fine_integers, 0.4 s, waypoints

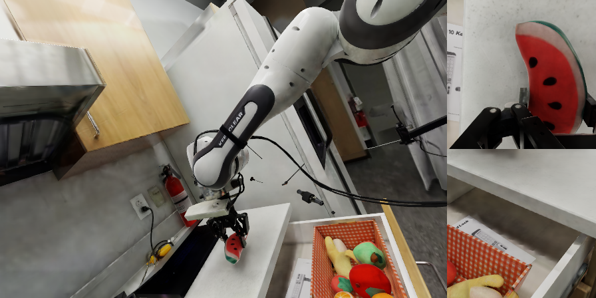R 757 83 240, 7 6 -100, 97 22 9, 49. Camera 329 444 565, 64 -76 -7, -71 -55 -44
75691,8264,23984,19468,24363,1489,4933

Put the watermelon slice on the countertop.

76729,7757,22323,19557,23874,1059,7231
